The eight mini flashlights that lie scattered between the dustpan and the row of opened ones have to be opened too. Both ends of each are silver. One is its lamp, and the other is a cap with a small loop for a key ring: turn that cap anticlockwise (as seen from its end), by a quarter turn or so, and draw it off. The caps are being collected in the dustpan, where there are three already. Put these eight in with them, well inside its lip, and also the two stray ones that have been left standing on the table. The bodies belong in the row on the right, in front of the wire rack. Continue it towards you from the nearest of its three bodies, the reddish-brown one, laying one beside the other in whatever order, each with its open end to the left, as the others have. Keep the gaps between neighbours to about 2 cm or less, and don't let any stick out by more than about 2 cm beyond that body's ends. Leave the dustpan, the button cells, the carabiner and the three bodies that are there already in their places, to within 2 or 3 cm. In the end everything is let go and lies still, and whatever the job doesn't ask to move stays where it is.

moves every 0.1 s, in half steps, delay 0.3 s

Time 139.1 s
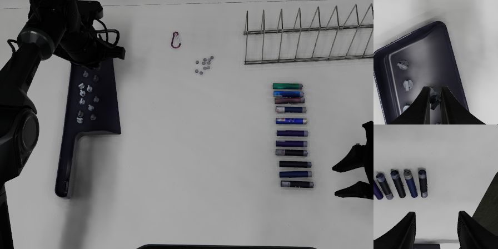C565 R549694303443582503493499400040 L431706378502599517599500488010

L502526506
L502526506
L504524504
L504522502
L504518502
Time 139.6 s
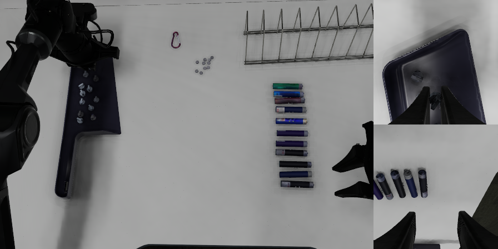C565 R549694303443582503493499400040 L429710379502599516599500490011

L502514502
L504508502502498498514
L504504502502498498509
L504492502500498498506
L504482502
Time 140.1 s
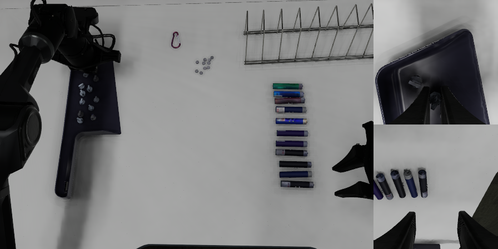C565 R549694303443582503493499400040 L429714379502599516599500490012

L496464498
L490448497502500498500
L455434487502502498510
L422424479504502498510
L400436469502500498506
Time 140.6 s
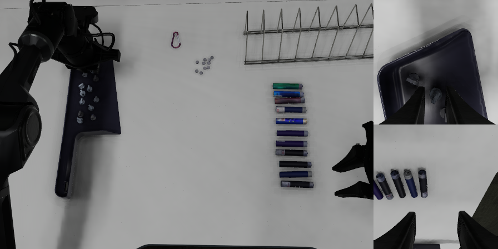C565 R549694303443582503493499400040 L428711378501599515599500490020

L393452463
L418468469
L442478476500498496500
L473486486
L495490492
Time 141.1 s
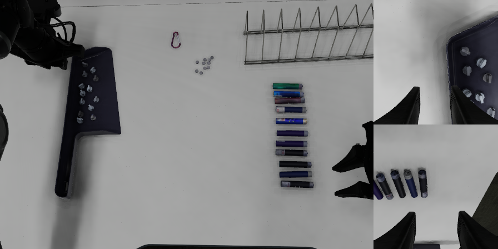C565 R549694303443582503493499400040 L411700374501599516599501489029

L506494496
L508494497
L508494497
L508492497
L508492499
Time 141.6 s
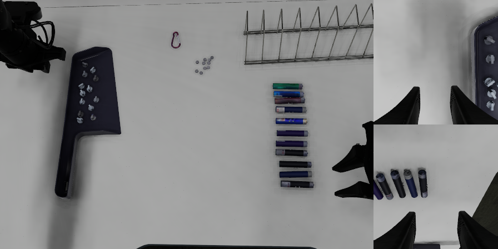C565 R549694303443582503493499400040 L405699372502599516599500490029

L508492499
L508492499
L508492499
L508492499
L506494500
L504496498
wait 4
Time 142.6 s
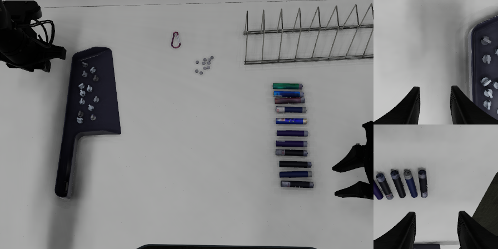C565 R549694303443582503493499400040 L405698372503599516600499490029

hold
hold
hold
hold
hold
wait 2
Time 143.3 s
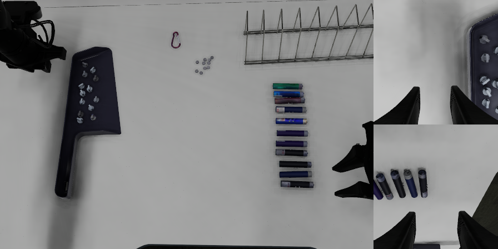C565 R549694303443582503493499400040 L406698372503599516600499490029

hold
hold
hold
hold
hold
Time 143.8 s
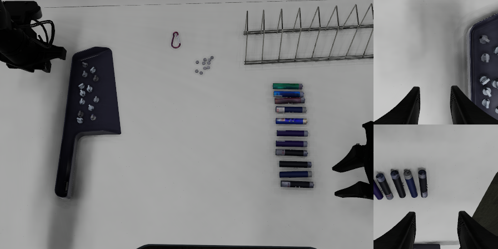C565 R549694303443582503493499400040 L406698372503599516600499490029

hold
hold
hold
hold
hold
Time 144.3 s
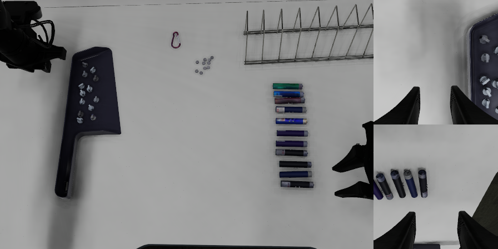C565 R549694303443582503493499400040 L406698372503599516600499490029

done
